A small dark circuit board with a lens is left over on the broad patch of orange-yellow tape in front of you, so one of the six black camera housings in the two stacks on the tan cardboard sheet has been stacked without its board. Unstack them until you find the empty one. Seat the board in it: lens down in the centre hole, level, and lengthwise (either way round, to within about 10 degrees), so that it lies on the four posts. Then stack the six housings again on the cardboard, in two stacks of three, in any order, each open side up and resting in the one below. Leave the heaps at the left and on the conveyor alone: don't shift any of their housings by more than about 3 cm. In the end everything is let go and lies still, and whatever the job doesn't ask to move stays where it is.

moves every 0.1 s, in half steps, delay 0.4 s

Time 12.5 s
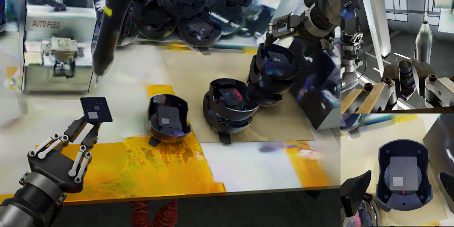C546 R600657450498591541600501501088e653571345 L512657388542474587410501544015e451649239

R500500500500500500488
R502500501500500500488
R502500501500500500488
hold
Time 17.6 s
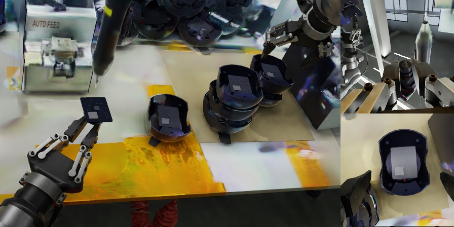C546 R600661446497596527600502503088e638551350 L512657388542474587410501544015e451649239

R499536496498498499500
R499562489
R500570492496500501500
R500546494498500501475
R500514500500500500475
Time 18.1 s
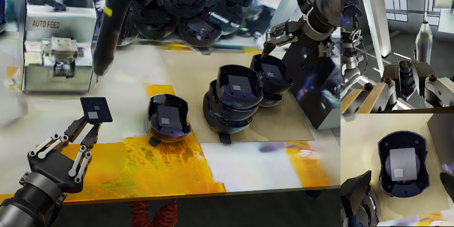C546 R600663446497596528600502503088e638552350 L512657388542474587410501544015e451649239

R497498503500500500483
R498498501500500500487
R498498501500500500487
R498500501500500500487
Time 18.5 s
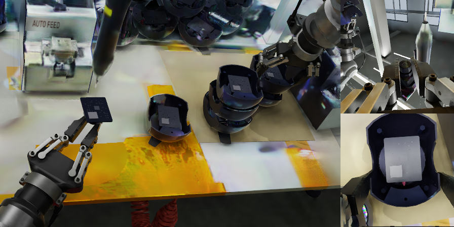C546 R600673445497597526600503503079e637557352 L512657388542474587410501544015e451649239

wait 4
R500480500
R500460500
R497422503
R496398501
R469398483504498499490
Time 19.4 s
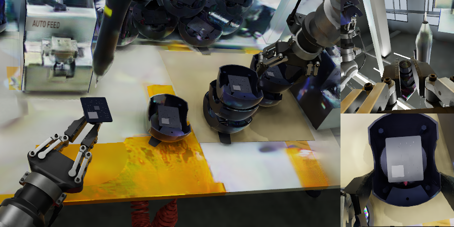C546 R600672444497597525600502503077e636554352 L512657388542474587410501544015e451649239

R456412465508498494490e505436466
R414460435507498498490e539494478
R379488421506498500490
R390504426
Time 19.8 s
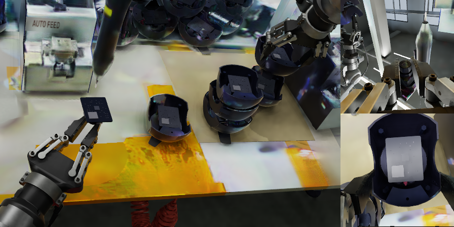C546 R597657444495597526600504503077e634545349 L512657388542474587410501544015e451649239

R420506445501494502490
R465504476
R487502488e506508500
Re508510500
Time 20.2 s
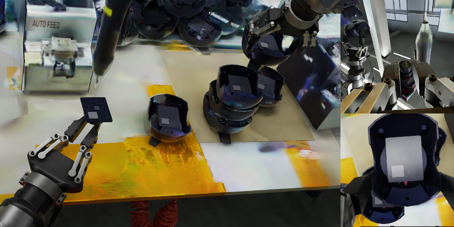C546 R582648434499595531600500502077e638541346 L512657388542474587410501544015e451649239

hold
hold
hold
hold
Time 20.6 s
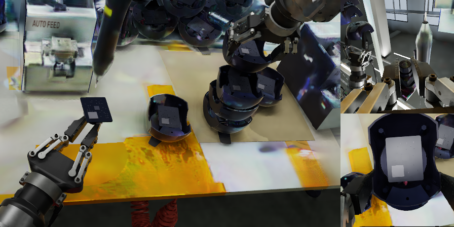C546 R575649429498595532600501504077e639544347 L512657388542474587410501544015e451649239

hold
R484504489
R468506479
R432512454502500501490e493534517
R405518439504500501490e484544527
R390526426
R395530430502496501490
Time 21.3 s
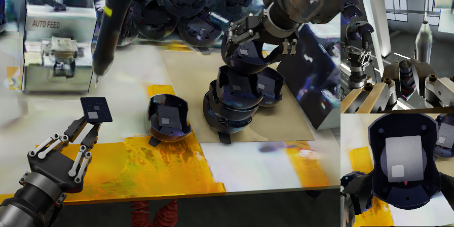C546 R573649428498595532600501504077e638545347 L512657388542474587410501544015e451649239

R423546448e469560531
R448564461e482584528
R475578477
R489576489
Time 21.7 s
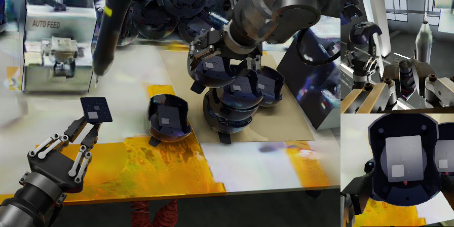C546 R553654415499594535600501503077e634554353 L512657388542474587410501544015e451649239

R500558500e502568507
R502548499e509570505
R497526497499502502514
R498508499500500500512
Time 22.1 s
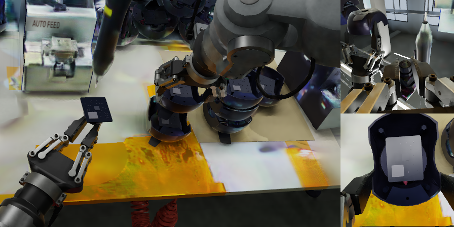C546 R547665410498594535600501504077e630564357 L512657388542474587410501544015e451649239

R499500502500500500509
Re504516499
Re504516499
hold
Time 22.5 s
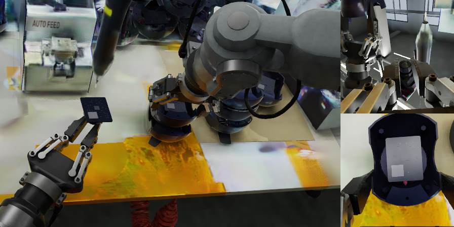C546 R547673410498594535600500504082e630573357 L512657388542474587410501544015e451649239

hold
hold
hold
hold
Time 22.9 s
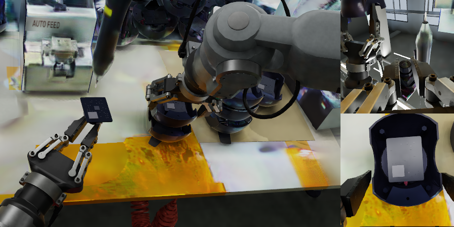C546 R547673410498594535600500504087e631574357 L512657388542474587410501544015e451649239

hold
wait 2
R500484500
R500468500
R505434505
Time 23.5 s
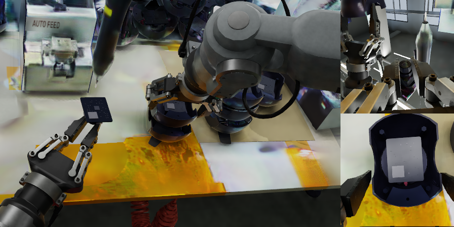C546 R547673410498594535600500504087e631574357 L512657388542474587410501544015e451649239

R510410509e526490488
R548418530505500497500e548500478
R579446538505500497500
R604470543505500495500
R603472547507500496500
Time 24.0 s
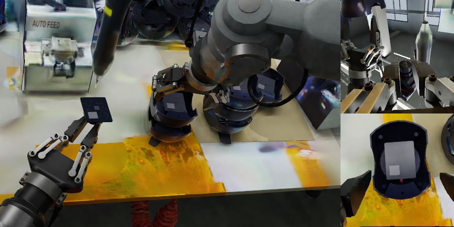C546 R549664411500594535600499504087e634572356 L512657388542474587410501544015e451649239

R580484532504500495500
R554490521
R522496510
R509498505
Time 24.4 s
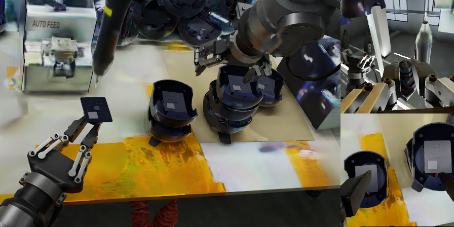C546 R568653421502592539600496504087e645571350 L512657388542474587410501544015e451649239

hold
hold
R499518496501500498500
R502538494501500496500
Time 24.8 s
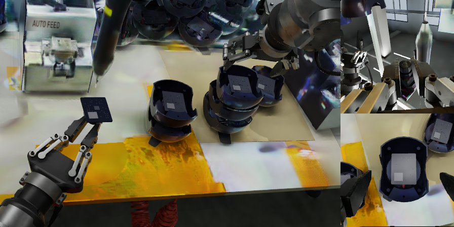C546 R575652423504592539600494504087e650571347 L512657388542474587410501544015e451649239

R503562488
R504572486501498496500
R503548488501498498476
R499520489498500499476
R501500498500500500483
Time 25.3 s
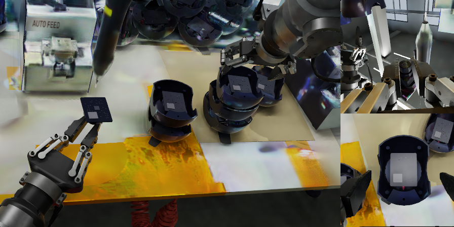C546 R576656423505591541600493504087e650572347 L512657388542474587410501544015e451649239

R500500500500500500488
R500500500500500500488
R500500500500500500488
R500480500
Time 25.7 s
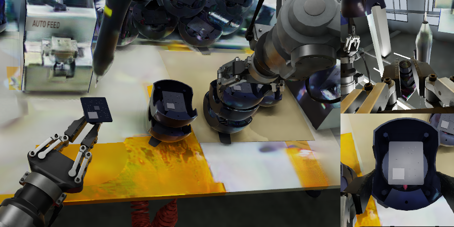C546 R576664422506591541600492504076e650574347 L512657388542474587410501544015e451649239

R500460500
R511460520505500504490
R522474533509500507490
R521492520
R507496506
R498496501
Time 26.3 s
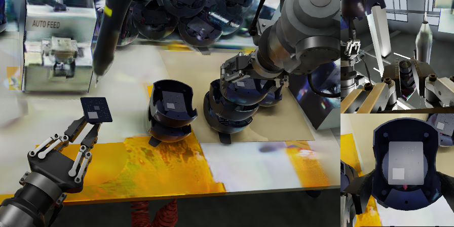C546 R577660422506591541600492504076e650573347 L512657388542474587410501544015e451649239

R498496501
R498496501
hold
hold
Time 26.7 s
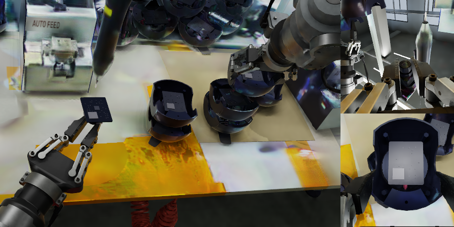C546 R580658425504590543600494504076e653573345 L512657388542474587410501544015e451649239

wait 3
R511504511
R522506525501500502490
R554514554505502505490
R575520573505502505490
R588528578505504504490
R583530577505504505490
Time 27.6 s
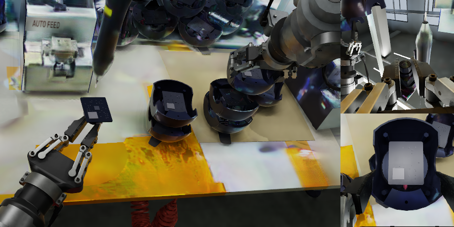C546 R580658427503590544600495505076e653573345 L512657388542474587410501544015e451649239

R562548552
R549558534502504501490
R522556512
R512546501
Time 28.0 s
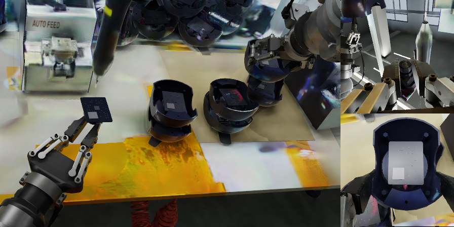C546 R592661441498588548600499505076e657575342 L512657388542474587410501544015e451649239

R502526499500500500514
R504514499500500500513
R506506500500502500511e497488503
R507506498e497488503
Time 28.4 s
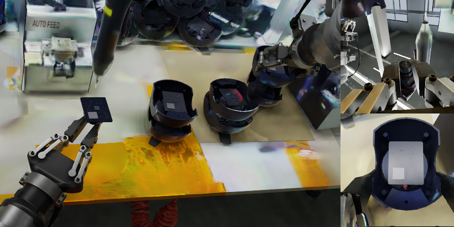C546 R599670448497587549600501504076e657578342 L512657388542474587410501544015e451649239

R504502499
R502504499
R502504499
hold
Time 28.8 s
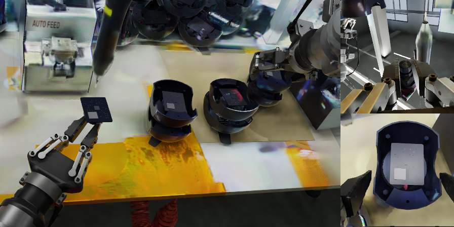C546 R599672448497587549600501504088e656578342 L512657388542474587410501544015e451649239

hold
hold
hold
hold
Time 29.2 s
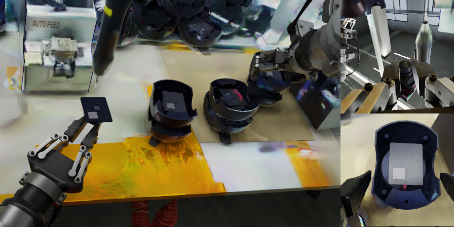C546 R599673447498587549600501504088e656578343 L512657388542474587410501544015e451649239

R500484500
R499468502
R491436495500496500500
R481412486500494500500
R447436459502484499500
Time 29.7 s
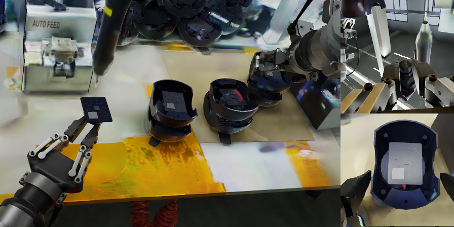C546 R599672447498587549600501504088e656577342 L512657388542474587410501544015e451649239

R416476427503476497500
R404510405499472496500
R408516406499472496500
R432514430499480498500
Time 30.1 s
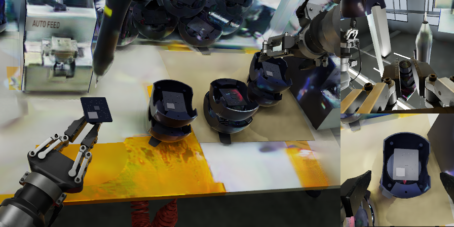C546 R597660445497587549600500506088e658574341 L512657388542474587410501544015e451649239

R452512449498486499500
R478506475501492498500
R492504490
R501504498
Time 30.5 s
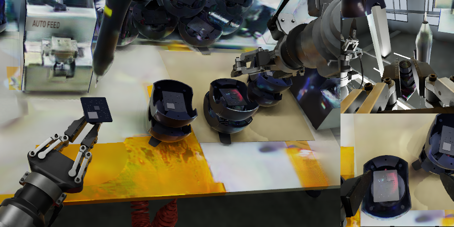C546 R580660429491587548597497524088e659573340 L512657388542474587410501544015e451649239

hold
R501504498
hold
hold
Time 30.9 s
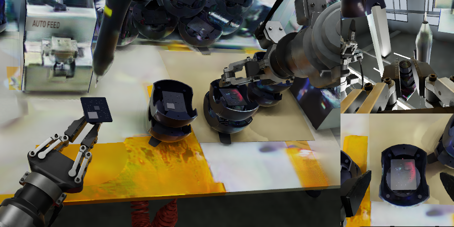C546 R576661425489587548596497528088e659573340 L512657388542474587410501544015e451649239

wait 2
R501518496
R502536492
R506560487498502501500
R506568485
R507546489498500499475
R505518497498500499475
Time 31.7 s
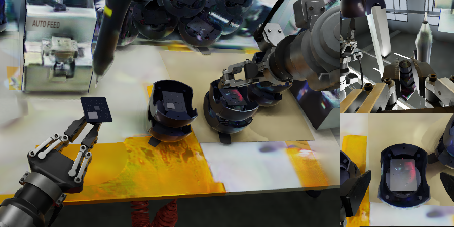C546 R576663425489587548596496528088e659574340 L512657388542474587410501544015e451649239

R501500504500502500483
R501498502500502500488
R501498502500500500488
R501498502500500500488
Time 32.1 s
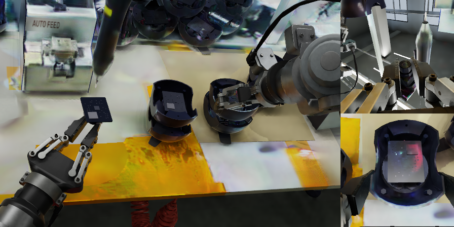C546 R577674422489587547596497528076e658577341 L512657388542474587410501544015e451649239

hold
R501482502
R501466502
R521440531505508504490
R540426552506516508490
R564430578508524510490
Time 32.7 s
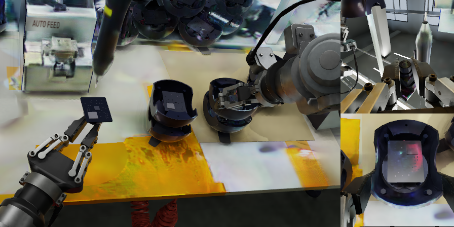C546 R577673422489588546596497528076e659576340 L512657388542474587410501544015e451649239

R573438590509526511490
R559458572506520508490
R542468551505514505490
R518484524503506503490
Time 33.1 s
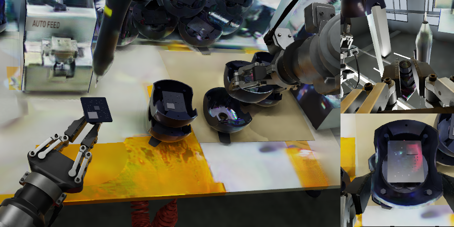C546 R583663429490586549598500520076e661574338 L512657388542474587410501544015e451649239

R506492510
R499496504
R499496502
R499496502
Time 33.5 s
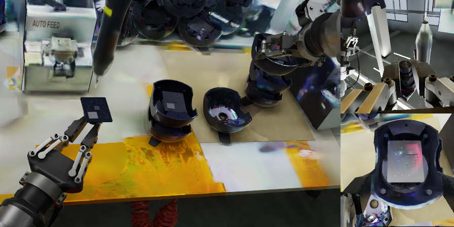C546 R593656441492584553600504508076e662573337 L512657388542474587410501544015e451649239

R498496501
R498496501
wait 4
R511504513499502502490
R524508527
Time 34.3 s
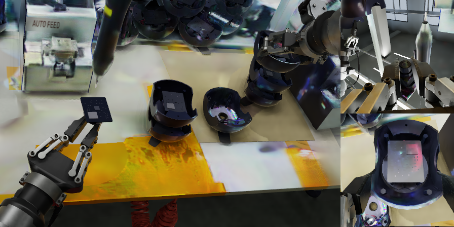C546 R593655442492584554600505507076e662573337 L512657388542474587410501544015e451649239

R539528538500506500490
R542546543500508500490
R529552522
R515546504
R503528497498500499514
R501516496498500499513
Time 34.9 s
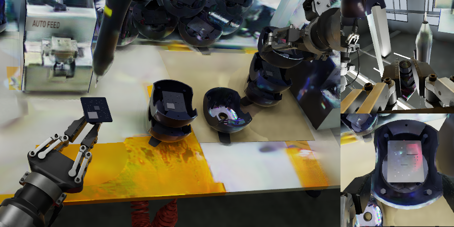C546 R598658449492583555600507505076e661574338 L512657388542474587410501544015e451649239

R504506499498500499511
R502506499e497490503
R504506499e498490501
R504504499
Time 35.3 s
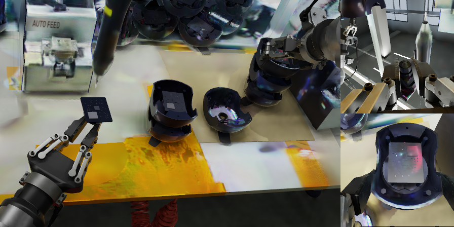C546 R599664449492583555600506504081e660576339 L512657388542474587410501544015e451649239

R502504499
hold
hold
hold
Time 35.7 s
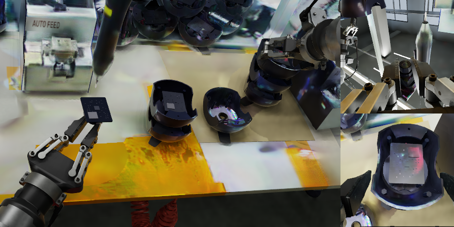C546 R599664449492584554600506504088e660575339 L512657388542474587410501544015e451649239

hold
hold
R501482502
R503462503
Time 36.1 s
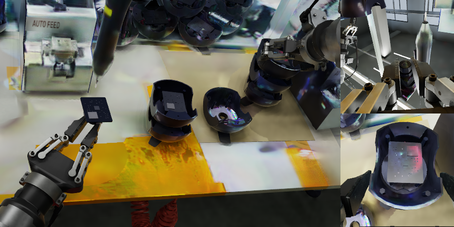C546 R600665449493584554600506504088e660575339 L512657388542474587410501544015e451649239

R491428495502500501474
R475404485500498500474
R429428458498492499482
R397462437498488499495
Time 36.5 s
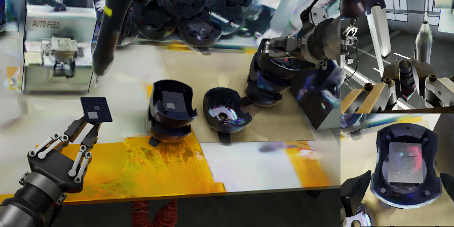C546 R600663449493584554600506504088e660574339 L512657388542474587410501544015e451649239

R376490416496484499500
R379490419496486499500
R380490417496486499500
R379490419496486499500e462508533
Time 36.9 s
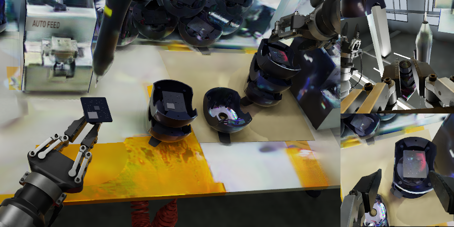C546 R593649444493585553600505505064e660570338 L512657388542474587410501544015e451649239

R380490417496488499500e455514537
R380494415494488498500
R382494416494486498500
R383492420496486499500
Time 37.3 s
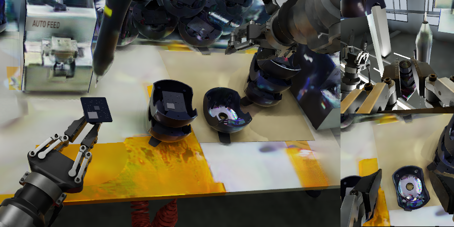C546 R569647428489586549599504514063e654568344 L512657388542474587410501544015e451649239

R385492421496488499500e425516540
R385490419496488499500e419522538
R384496416494488500500
R385494419496486499500
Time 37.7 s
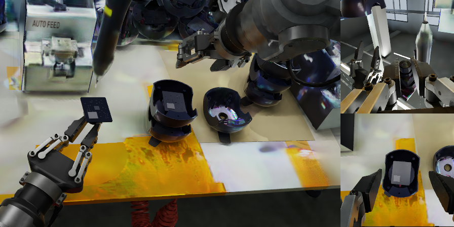C546 R545646411487588545598504521063e642569352 L512657388542474587410501544015e451649239

R414494441498490499500
R442494461498494499500
R475496485
R490498497
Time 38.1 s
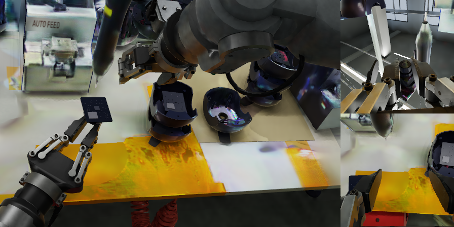C546 R522645395484590541596504529063e626571359 L512657388542474587410501544015e451649239

R501498504
hold
hold
hold
